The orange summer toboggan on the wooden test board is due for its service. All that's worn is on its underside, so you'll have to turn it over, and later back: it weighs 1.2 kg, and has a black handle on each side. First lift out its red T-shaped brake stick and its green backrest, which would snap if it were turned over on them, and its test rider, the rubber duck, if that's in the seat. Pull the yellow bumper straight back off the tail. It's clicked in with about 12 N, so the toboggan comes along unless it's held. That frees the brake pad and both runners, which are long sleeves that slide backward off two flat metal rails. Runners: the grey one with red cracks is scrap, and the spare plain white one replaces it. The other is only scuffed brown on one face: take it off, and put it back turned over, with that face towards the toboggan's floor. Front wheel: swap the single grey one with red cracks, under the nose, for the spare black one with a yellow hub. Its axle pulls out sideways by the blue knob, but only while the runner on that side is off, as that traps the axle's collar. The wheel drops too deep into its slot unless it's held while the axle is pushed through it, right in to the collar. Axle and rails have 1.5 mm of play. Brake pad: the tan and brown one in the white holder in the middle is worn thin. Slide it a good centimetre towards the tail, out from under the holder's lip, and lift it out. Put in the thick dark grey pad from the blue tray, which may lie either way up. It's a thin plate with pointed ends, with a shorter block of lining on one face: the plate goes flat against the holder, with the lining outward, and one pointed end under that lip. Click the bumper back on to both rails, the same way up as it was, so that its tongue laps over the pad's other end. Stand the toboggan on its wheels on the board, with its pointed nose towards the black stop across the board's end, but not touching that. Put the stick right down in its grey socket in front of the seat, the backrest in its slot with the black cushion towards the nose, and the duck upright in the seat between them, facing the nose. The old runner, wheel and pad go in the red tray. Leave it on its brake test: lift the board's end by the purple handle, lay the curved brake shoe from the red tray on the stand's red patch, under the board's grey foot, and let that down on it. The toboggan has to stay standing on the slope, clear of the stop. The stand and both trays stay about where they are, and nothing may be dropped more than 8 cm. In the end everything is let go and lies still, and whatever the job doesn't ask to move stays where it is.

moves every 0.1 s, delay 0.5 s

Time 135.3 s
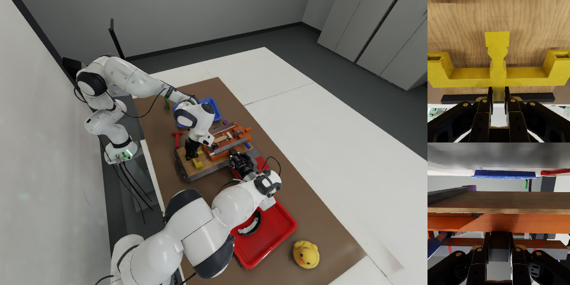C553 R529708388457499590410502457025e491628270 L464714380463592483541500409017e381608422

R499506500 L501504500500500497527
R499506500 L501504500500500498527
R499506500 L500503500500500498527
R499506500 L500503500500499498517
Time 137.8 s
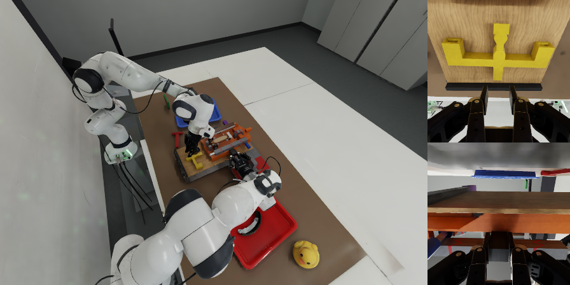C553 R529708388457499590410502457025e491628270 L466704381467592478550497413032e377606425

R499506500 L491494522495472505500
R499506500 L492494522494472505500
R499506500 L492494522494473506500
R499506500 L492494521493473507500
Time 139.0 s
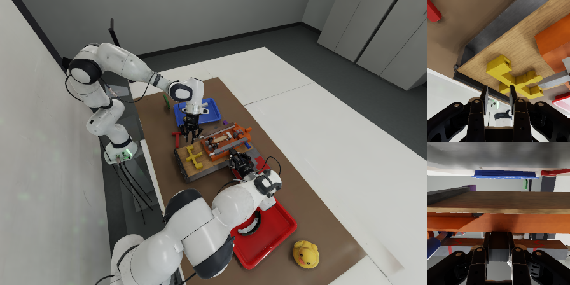C553 R529708388457499590410502457025e491628270 L467704401485581443597501476032e367602436

R499506500 L499492517488477513500
R499506500 L500492517487478514500
R499506500 L501493517487479515500
R499506500 L503494517487480515500
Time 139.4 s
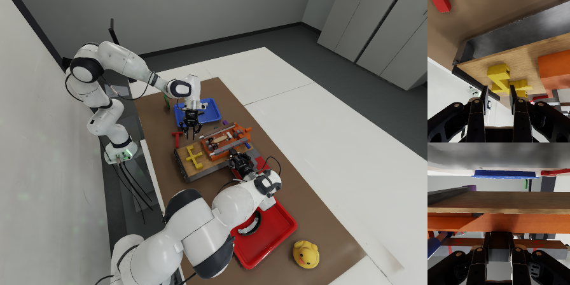C553 R529708388457499590410502457025e491628270 L469704407493575434600509500032e366602438

R499506500 L505496517486481516500
R499506500 L508498516485481516500
R499506500 L509499517485482517500
R499506500 L510499517485483517500
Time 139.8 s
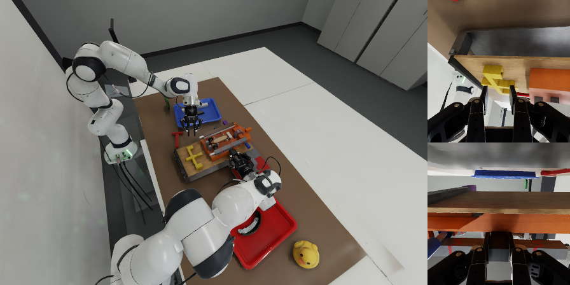C553 R529708388457499590410502457025e491628270 L470703414503565424594523524032e366602440

R499506500 L511498517484484518500
R499506500 L514497517484484518500
R499506500 L516497517483485518500
R499506500 L518497516483486518500
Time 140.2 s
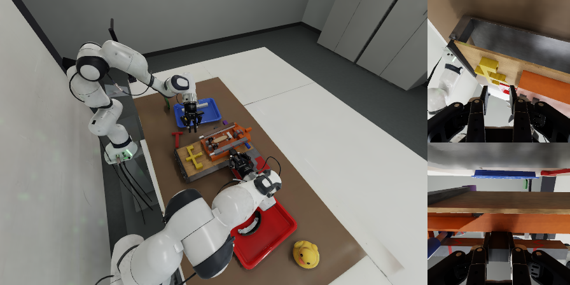C553 R529708388457499590410502457025e491628270 L472702419511556418584540538032e368603441

R499506500 L519497514483487518500
R499506500 L520498512482488519500
R499506500 L521498511482489519500
R499506500 L522498510481490519500
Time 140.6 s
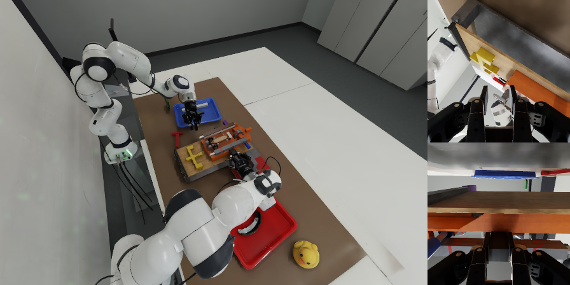C553 R529708388457499590410502457025e491628270 L475702424518545412568558544032e372604442

R499506500 L523498509481490519500
R499506500 L524498507481491519500
R499506500 L524498505480492518500
R499506500 L524497503480493518500
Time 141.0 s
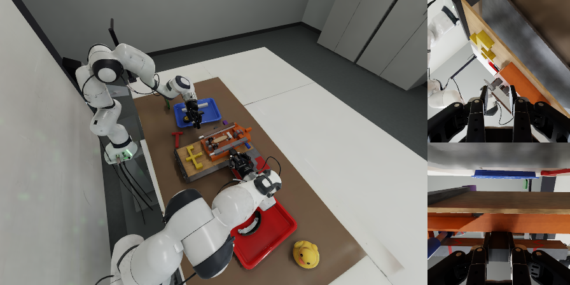C553 R529708388457499590410502457025e491628270 L479701427524534409553574542032e378606443

R499506500 L525498502480494518500
R499506500 L525498501479495519500
R499506500 L525498499479495518500
R499506500 L523498495481497516500
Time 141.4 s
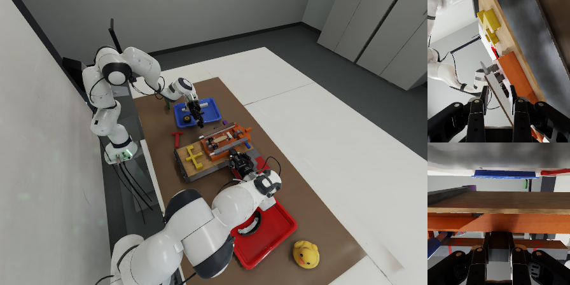C553 R529708388457499590410502457025e491628270 L485701430531522408534588532032e385610444

R499506500 L521498492485499512500
R499506500 L517497491488500509500
R499506500 L514496491492501506500
R499506500 L511496491495502504500
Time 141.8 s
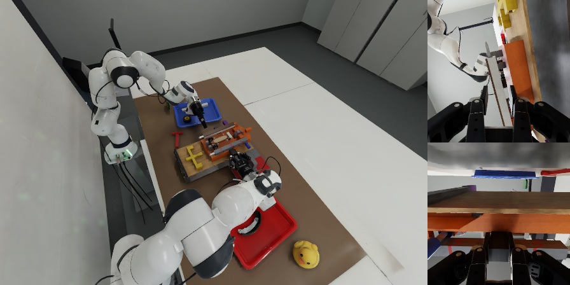C553 R529708388457499590410502457025e491628270 L491701430537510408515598516032e392614445

R499506500 L508496491497502502500
R499506500 L508496491498502502500
R499506500 L508497490498502502500
R499506500 L508497491
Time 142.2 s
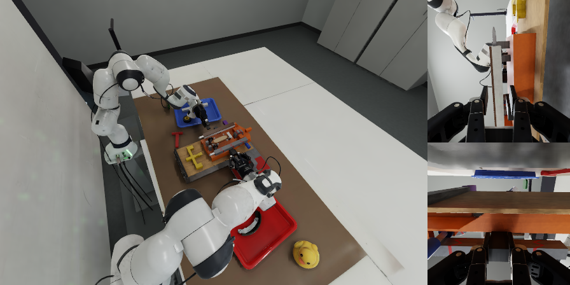C553 R529708388457499590410502457025e491628270 L497702428541501409503600502032e396617446

R499506500 L508498493
R499506500 L507499495
R499506500 L507499496
R499506500 L506500497
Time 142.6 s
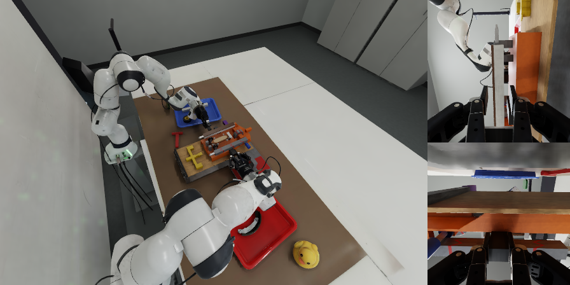C553 R529708388457499590410502457025e491628270 L498701426540500408502600501032e397618445

R499506500 L506500497
R499506500 L506500497
R499506500 L506500497
R499506500 L506500497
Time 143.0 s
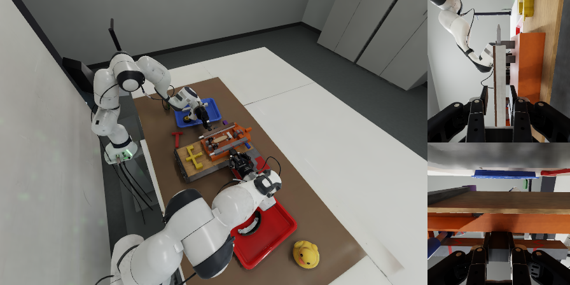C553 R529708388457499590410502457025e491628270 L498700425540499408502600500032e397618445

R499506500 L506500497
R499506500 L504501497
R499506500 L502501498
R499506500
R499506500
R499506500
R499506500
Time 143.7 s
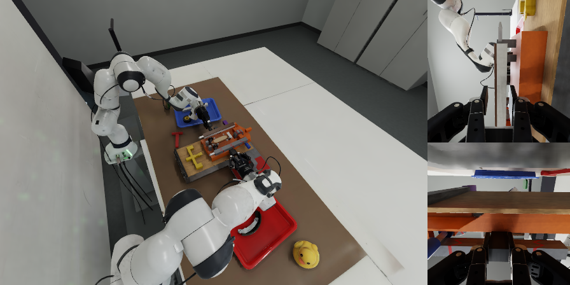C553 R529708388457499590410502457025e491628270 L500700424539499408501600499032e397618445

R499506500 L502499493500501500500
R499506500 L504499487500502500500
R499506500 L506500483500503500500
R499506500 L507501482
R499506500 L507502484501502500500
R499506500 L505502490
R499506500 L504501493500501500500
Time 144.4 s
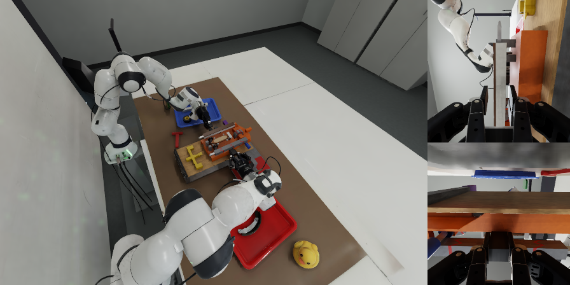C553 R529708388457499590410502457025e491628270 L500700423538499408500600499032e398618444

R499506500 L503501494
R499506500 L503501493500501500500
R499506500 L504501491
R499506500 L504501493
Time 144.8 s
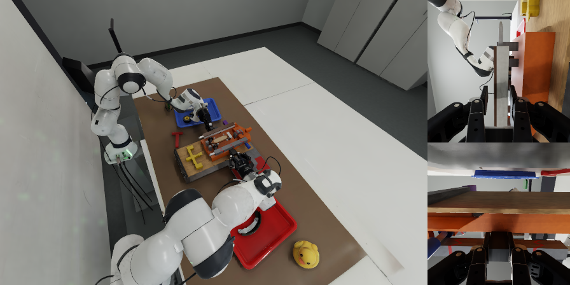C553 R529708388457499590410502457025e491628270 L502700418536499407500600499032e399619443

R499506500 L503501495
R499506500 L502501498
R499506500
R499506500
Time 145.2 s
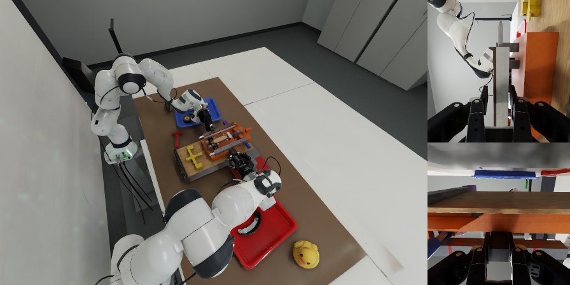C553 R529708388457499590410502457025e491628270 L502700416535499406500600499032e399619442

R499506500
R499506500
R499506500 L500501501
R499506500 L500501502
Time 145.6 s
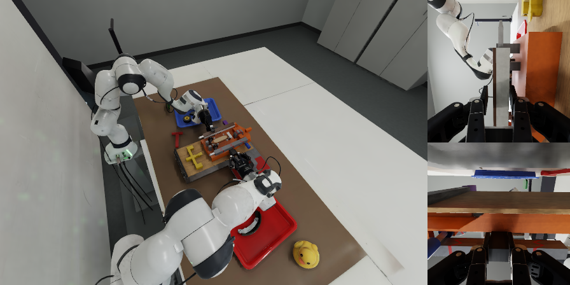C553 R529708388457499590410502457025e491628270 L503700414534499406500600499032e400619442

R499506500 L499501502500501500467
R499506500 L499501502500501500467
R499506500 L499501502500501500469
R499506500 L499500502500501500479
R499506500 L498500502500501500479
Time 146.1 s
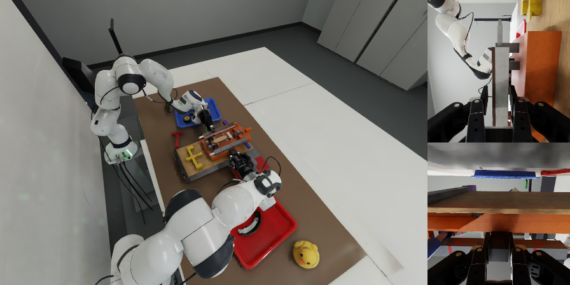C553 R529708388457499590410502457025e491628270 L503700414535500406500600500032e400619442

R499506500 L498500502500501500479
R499506500 L498500502
R499506500 L498500502
R499506500 L498500502
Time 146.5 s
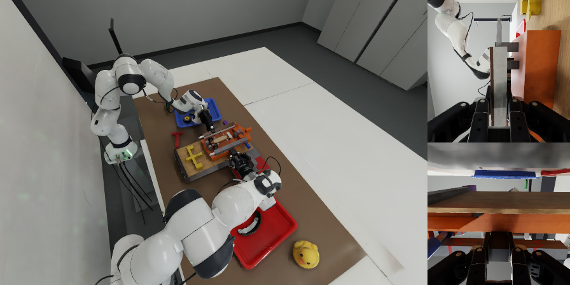C553 R529708388457499590410502457025e491628270 L504701415535500406500600500021e400620442

R499506500 L498500501
R499506500 L497500501
R499506500 L497500500
R499506500 L497500500
R499506500 L497500500
R499506500 L497500500
R499506500 L497500500
R499506500 L497500500
R499506500 L497500500
R499506500 L497500500
R499506500 L497500500
R499506500 L497500500
R499506500 L498500500
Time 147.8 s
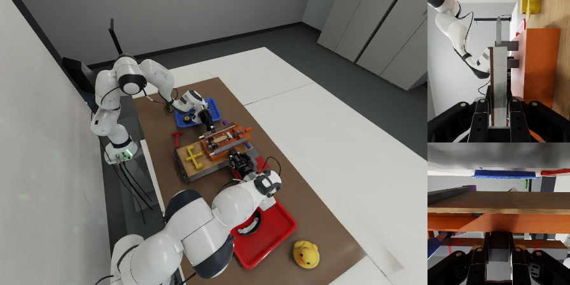C553 R529708388457499590410502457025e491628270 L504701415535499406500600500021e400620442

R499506500
R499506500
R499506500
R499506500 L495500498
R499506500 L491500495
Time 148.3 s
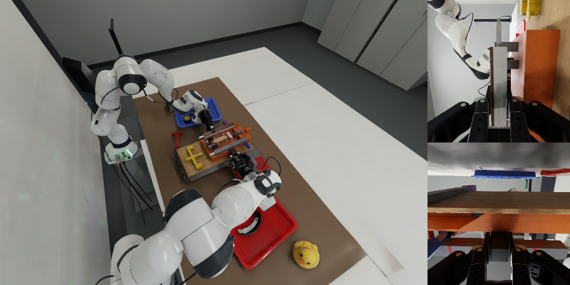C553 R529708388457499590410502457025e491628270 L503701415534500406500600500021e400620442

R499506500 L486500492
R499506500 L482500490
R499506500 L476500487
R499506500 L472500485
R499506500 L469499483
R499506500 L468499482
R499506500 L469499482502497499490
R499506500 L470499483502497499490
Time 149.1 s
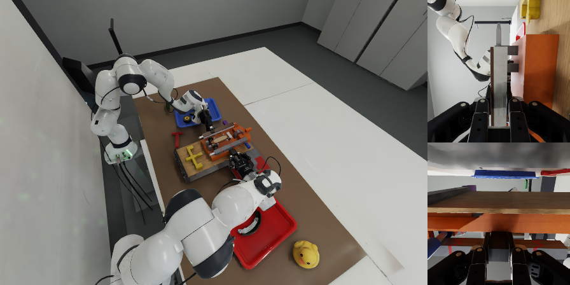C553 R529708388457499590410502457025e491628270 L501701414532499405500600499021e400619442

R499506500 L470499483503497498490
R499506500 L470499483503497498490
R499506500 L471499483503497498490
R499506500 L471499483503497498490
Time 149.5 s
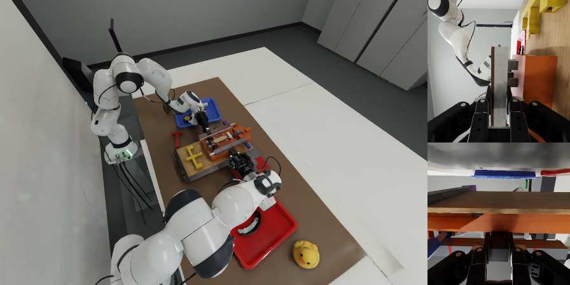C553 R529708388457499590410502457025e491628270 L495701411531498405499600497021e397617442

R499506500 L471499483503497498490
R499506500 L471499483503497498490
R499506500 L471499483503497498490
R499506500 L471499483503497498490
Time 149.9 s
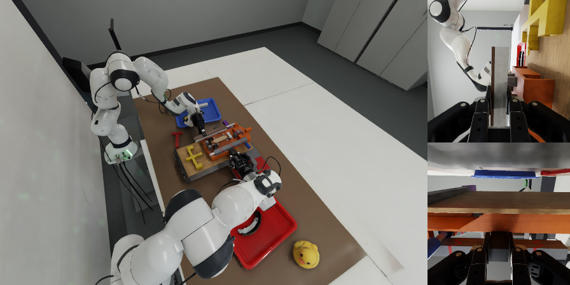C553 R529708388457499590410502457025e491628270 L489701408531498405499600497021e393614442

R499506500 L471499483503497498490
R499506500 L471499483504497498490
R499506500 L472499483504497498490
R499506500 L471499482504497498490
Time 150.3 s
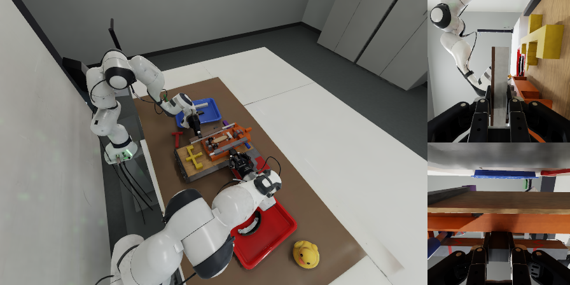C553 R529708388457499590410502457025e491628270 L483701405531497405499600497021e389612441

R499506500 L471499482503497498490
R499506500 L471499482503497498490
R499506500 L471499482503497498490
R499506500 L472498482503497498490
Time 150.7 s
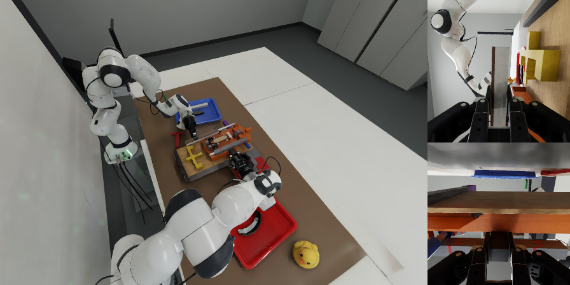C553 R529708388457499590410502457025e491628270 L476701401531498405498600497021e384609441

R499506500 L472498482503497498490
R499506500 L472498482503497498490
R499506500 L472498482503497497490
R499506500 L472498483503497497490
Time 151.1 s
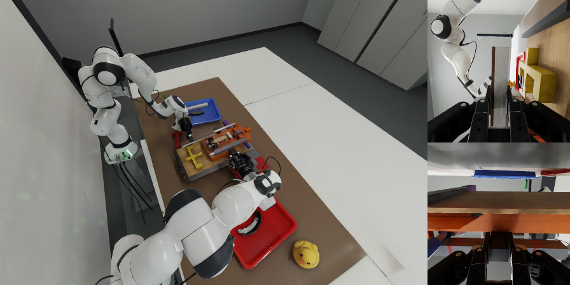C553 R529708388457499590410502457025e491628270 L471701398531498405498600497021e380607440

R499506500 L473498483503497497490
R499506500 L473497483503497498490
R499506500 L473497483503497498490
R499506500 L473496482503496498490
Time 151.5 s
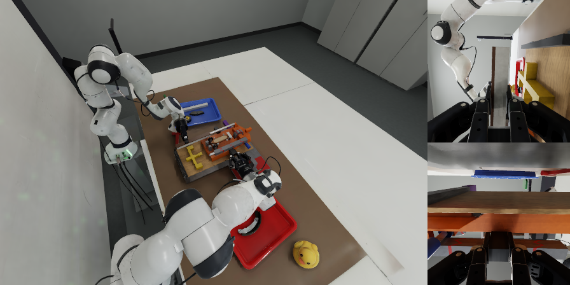C553 R529708388457499590410502457025e491628270 L464701395531498405498600497021e376605440

R499506500 L473496483502496498490
R499506500 L474496483502496497490
R499506500 L480496486502496497490
R499506500 L483496487502496497490
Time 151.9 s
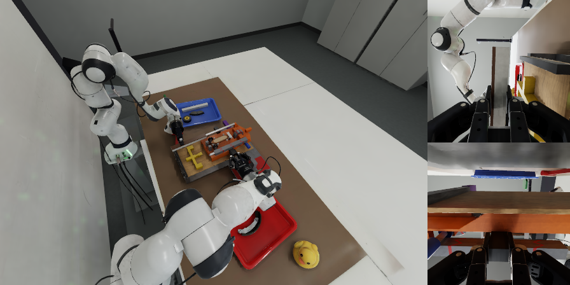C553 R529708388457499590410502457025e491628270 L458701392531498405498600498021e371604440

R499506500 L486495488502496497490
R499506500 L487494488502495497490
R499506500 L489494490502495497490
R499506500 L490494490501495497490
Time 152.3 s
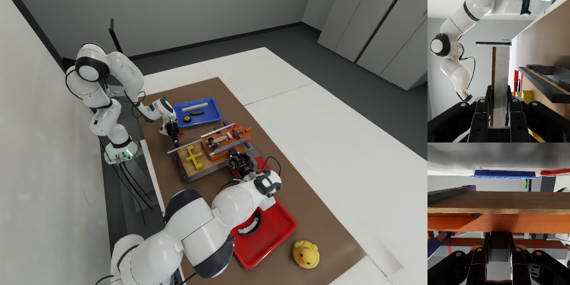C553 R529708388457499590410502457025e491628270 L450702389530499405498600498021e366602440

R499506500 L490494490501495497490
R499506500 L490494490501495497490
R499506500 L490495490501495497490
R499506500 L492494491501495497490
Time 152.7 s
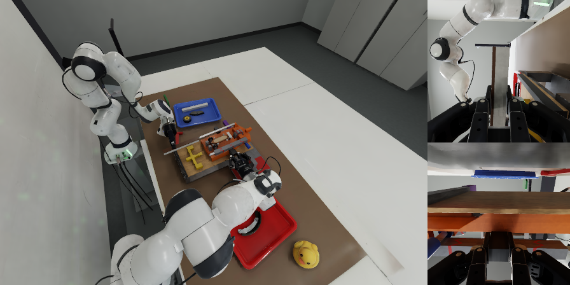C553 R529708388457499590410502457025e491628270 L447702387530500405498600499021e363602440

R499506500 L495494493502495497490
R499506500 L497494494502495496490
R499506500 L498494494502495496490
R499506500 L498494494501495497490
